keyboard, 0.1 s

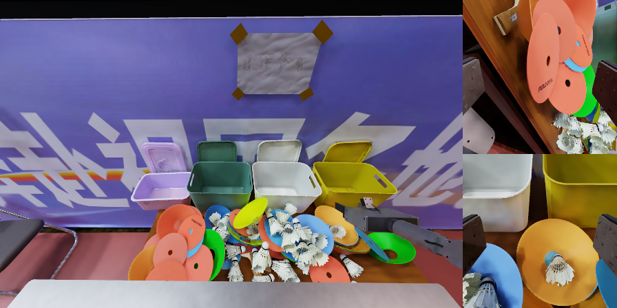R 445 526 352, 1 63 78, 100 2 -2, 78. L -293 666 47, 18 45 88, 35 -86 37, 78. Base. Camera 793, 0 61 79, 100 1 0

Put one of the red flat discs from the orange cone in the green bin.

-
